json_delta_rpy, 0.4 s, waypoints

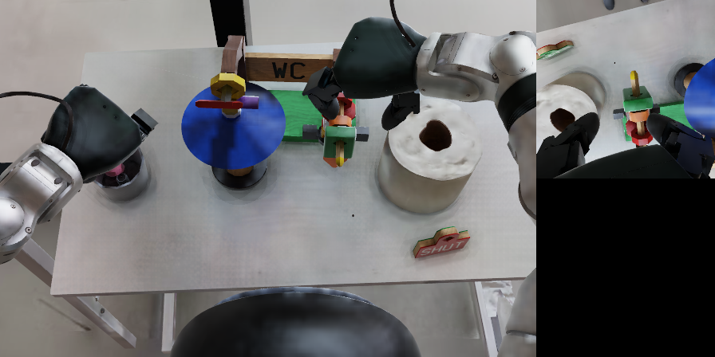R 372 -75 184, -1 4 -100, 19 98 4, 49, tips -16 55 133, -17 114 130, -50 44 61. L 331 211 162, 14 12 -98, 69 -72 1, 39, tips 29 62 122, 32 109 128, 53 42 46. Camera -8 5 766, 46 3 -89, 1 -100 -3

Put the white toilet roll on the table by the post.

{"right": {"position": {"x": -2.6, "y": -80.4, "z": -16.4}, "rotation": {"roll": 2.4, "pitch": 7.8, "yaw": -26.2}, "grip": 0.60, "thumb": {"thumb_x": -0.2, "thumb_y": -1.1, "thumb_z": 0.1}, "index": {"index_x": -0.2, "index_y": 0.6, "index_z": 0.1}, "middle": {"middle_x": 0.0, "middle_y": 0.0, "middle_z": -0.1}}, "left": {"grip": 0.47, "index": {"index_x": -0.1, "index_y": -0.4, "index_z": -0.1}}}
